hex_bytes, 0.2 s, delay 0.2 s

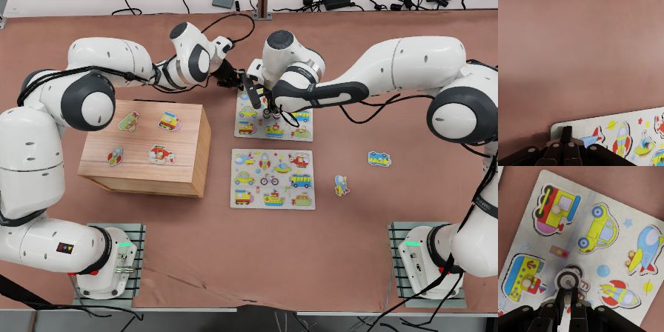R 63 985 552, -3 100 -2, -32 1 95, 12. L -51 1022 667, 51 86 0, 86 -51 0, 0. Camera 1041, -2 95 31, 100 2 0

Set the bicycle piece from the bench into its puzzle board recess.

7FE805834800800800FFF800800800800800800FFF
